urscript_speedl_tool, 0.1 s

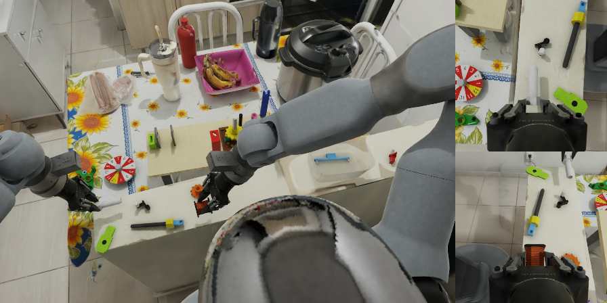R -74 791 310, -49 86 -15, -29 0 96, 32. L -369 808 321, 19 98 6, 33 0 -94, 24. Camera 1019, 0 85 53, 100 0 0

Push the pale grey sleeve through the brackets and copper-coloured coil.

speedl(in_tool([0.000, 0.000, 0.000, 0.00, 0.00, 0.00]), a=5) # right
rq_move(255) # right
speedl(in_tool([-0.004, 0.006, 0.019, 0.00, 0.00, 0.00]), a=5) # left
rq_move(255) # left
